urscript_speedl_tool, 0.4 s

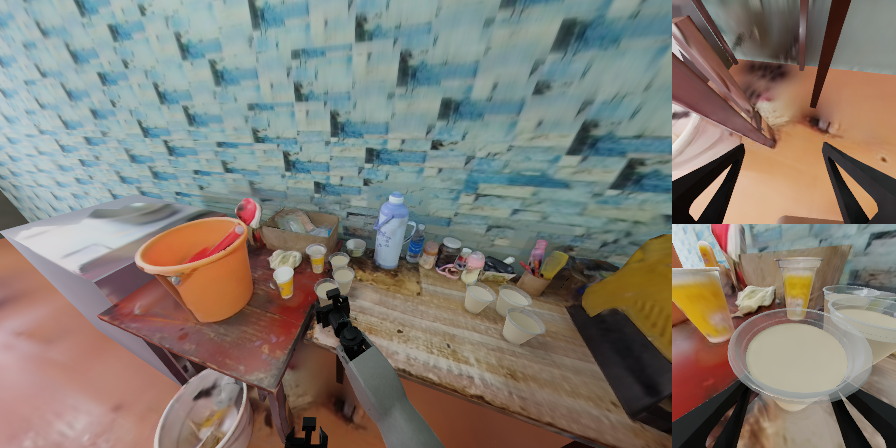R -34 611 497, -38 22 90, 92 0 39, 80. L -102 958 228, -10 61 79, 99 14 2, 90. Base. Camera 657, 0 48 88, 100 0 0

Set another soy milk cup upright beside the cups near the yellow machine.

speedl(in_tool([0.004, 0.006, 0.010, -0.01, 0.00, -0.01]), a=5) # right
rq_move(54) # right
speedl(in_tool([0.000, 0.000, 0.000, 0.00, 0.00, 0.00]), a=5) # left
rq_move(1) # left
set_base([0.000, 0.000, 0.000])
